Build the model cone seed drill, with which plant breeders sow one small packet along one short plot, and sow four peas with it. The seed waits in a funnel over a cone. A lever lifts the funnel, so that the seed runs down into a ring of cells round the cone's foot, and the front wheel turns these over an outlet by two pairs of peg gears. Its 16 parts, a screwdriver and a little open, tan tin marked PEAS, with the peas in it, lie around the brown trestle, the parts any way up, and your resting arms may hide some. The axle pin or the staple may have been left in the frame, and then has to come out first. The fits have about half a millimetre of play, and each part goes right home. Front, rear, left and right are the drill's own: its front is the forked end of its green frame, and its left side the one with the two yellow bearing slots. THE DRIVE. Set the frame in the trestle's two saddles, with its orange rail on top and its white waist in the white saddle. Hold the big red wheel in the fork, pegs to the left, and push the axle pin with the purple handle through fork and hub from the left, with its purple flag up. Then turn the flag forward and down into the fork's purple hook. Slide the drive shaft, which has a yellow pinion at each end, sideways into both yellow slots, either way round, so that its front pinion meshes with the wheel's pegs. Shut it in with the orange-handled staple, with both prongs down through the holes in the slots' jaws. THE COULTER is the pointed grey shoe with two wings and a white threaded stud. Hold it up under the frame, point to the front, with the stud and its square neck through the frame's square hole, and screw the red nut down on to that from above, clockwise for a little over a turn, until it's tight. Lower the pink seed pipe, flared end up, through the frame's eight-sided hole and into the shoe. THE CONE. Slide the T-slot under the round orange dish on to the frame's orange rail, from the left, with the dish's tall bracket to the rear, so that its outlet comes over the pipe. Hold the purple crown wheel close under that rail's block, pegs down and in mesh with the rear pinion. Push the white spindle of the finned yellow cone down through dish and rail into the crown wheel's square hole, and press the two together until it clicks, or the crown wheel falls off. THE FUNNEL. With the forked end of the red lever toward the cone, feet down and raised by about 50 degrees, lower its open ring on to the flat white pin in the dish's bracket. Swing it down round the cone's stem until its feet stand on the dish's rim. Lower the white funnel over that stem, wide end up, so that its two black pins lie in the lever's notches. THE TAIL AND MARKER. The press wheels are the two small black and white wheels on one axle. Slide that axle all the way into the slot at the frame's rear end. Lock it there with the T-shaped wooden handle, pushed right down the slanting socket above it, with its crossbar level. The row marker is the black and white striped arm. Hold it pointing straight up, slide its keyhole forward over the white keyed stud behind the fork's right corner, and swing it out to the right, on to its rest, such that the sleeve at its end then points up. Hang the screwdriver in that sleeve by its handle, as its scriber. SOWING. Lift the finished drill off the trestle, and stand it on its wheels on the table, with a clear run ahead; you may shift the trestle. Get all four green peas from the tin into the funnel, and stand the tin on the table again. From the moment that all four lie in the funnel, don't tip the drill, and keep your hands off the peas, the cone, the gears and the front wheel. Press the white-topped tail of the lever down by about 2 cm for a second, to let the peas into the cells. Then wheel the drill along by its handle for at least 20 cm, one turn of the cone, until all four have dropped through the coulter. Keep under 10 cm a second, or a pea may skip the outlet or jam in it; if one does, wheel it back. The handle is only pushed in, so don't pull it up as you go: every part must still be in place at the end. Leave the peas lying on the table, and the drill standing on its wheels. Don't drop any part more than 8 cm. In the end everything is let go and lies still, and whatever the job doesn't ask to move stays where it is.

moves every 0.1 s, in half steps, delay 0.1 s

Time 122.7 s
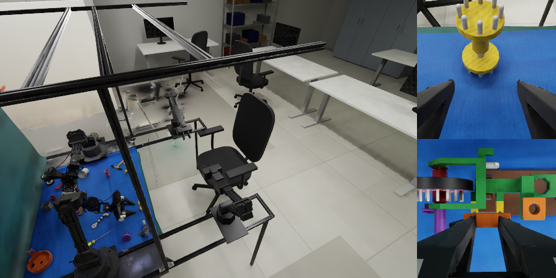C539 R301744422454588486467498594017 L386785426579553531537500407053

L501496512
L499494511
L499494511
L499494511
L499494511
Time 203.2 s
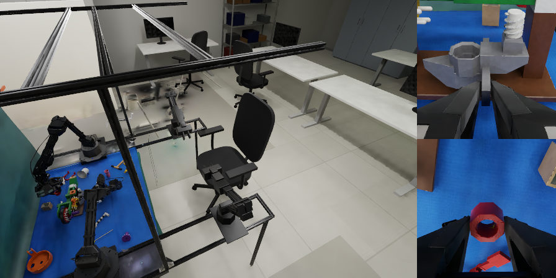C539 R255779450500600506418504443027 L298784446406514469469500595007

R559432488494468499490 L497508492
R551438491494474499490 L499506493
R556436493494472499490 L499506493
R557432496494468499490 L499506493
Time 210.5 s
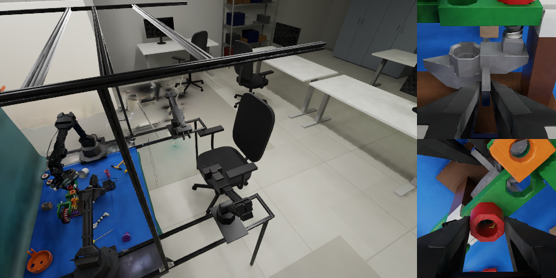C539 R280766450499600501455500411027 L288782444406514469469501595007

L503492499
hold
hold
hold
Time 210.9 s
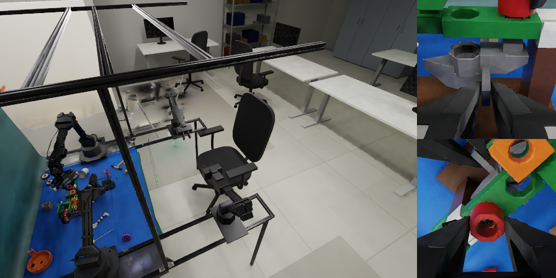C539 R280766450499600501455500411027 L288780443406514469469501595007

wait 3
R500484504502500501490
R498472510504500500490 L500500500499502497494
R499470506
R501466498
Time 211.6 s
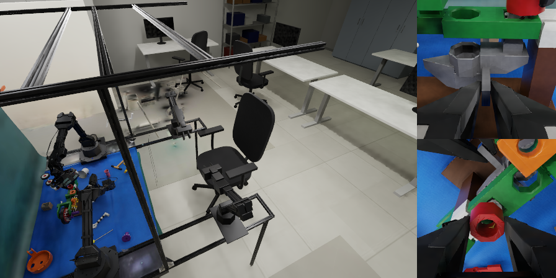C539 R279765451499600504455503411027 L288780443406514469469501595007

R502460490494500499490
R502458490492500498490
R501458489490500498490
R500464491491500500490
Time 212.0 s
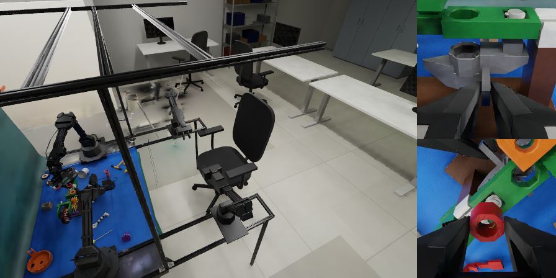C539 R279762451499600504455503411027 L288780443406514469469501595007

R501472494494498499490 L500496500
R501476494494500499490 L500494500
R501478494494500499490 L500492500
R500478496494498499490 L500490500
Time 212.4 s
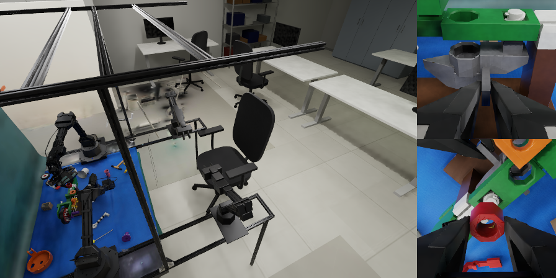C539 R279761451499600504455503411027 L288780443406515470469501595007

R500478496494498499490 L500490500
R500484496 L500490500
R499492497 L500494500
R501494498
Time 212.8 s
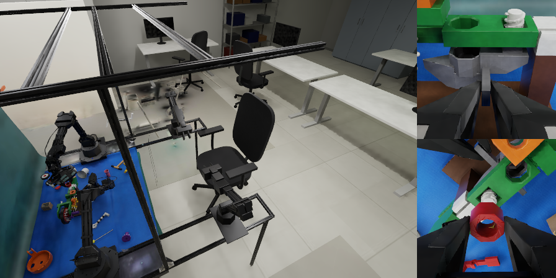C539 R280759450499600501455501411027 L288778443406515470470501595007

hold
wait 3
L500496500
L501494498
L500490500
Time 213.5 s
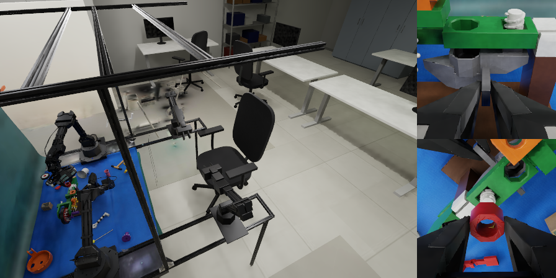C539 R280758450499600501455500411027 L288778443406515470470501595007

L500488500
L500488500
L500490500
L499494502
